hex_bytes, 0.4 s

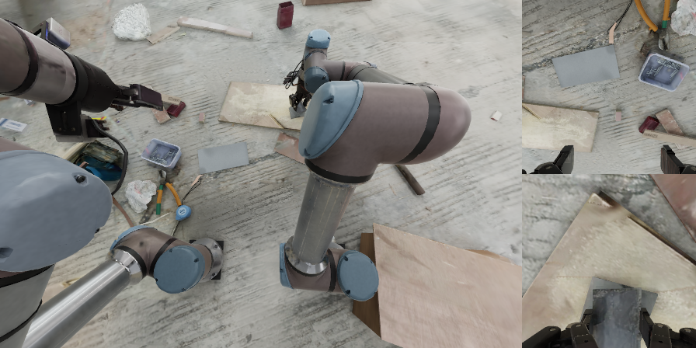R 184 684 603, 0 100 0, -90 0 -44, 52. L -284 315 283, 0 88 48, -100 -1 2, 88. Camera 737, -1 94 34, 100 1 0

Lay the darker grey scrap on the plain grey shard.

7FE7F780C800800800739800800800800800800000
